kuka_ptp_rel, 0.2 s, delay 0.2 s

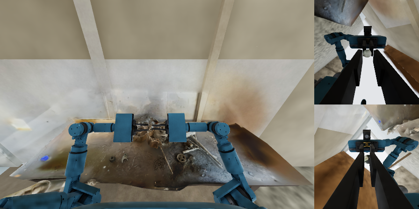R joints 136 -99 69 93 79 -70 -81, 440 16 340, 0 100 0, -71 0 -70, 9. L joints -114 -99 102 -117 -77 83 -98, 440 61 339, 0 -100 1, 71 0 71, 18. Torso joints 330. Base. Camera 53 2 697, 87 0 -49, 0 -100 0

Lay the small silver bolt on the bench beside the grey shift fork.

R: GRIP(1.5)
L: PTP_REL {A1 0.01, A2 2.35, A3 2.91, A4 -0.09, A5 -0.37, A6 -3.78, A7 -0.36}
L: GRIP(17.0)
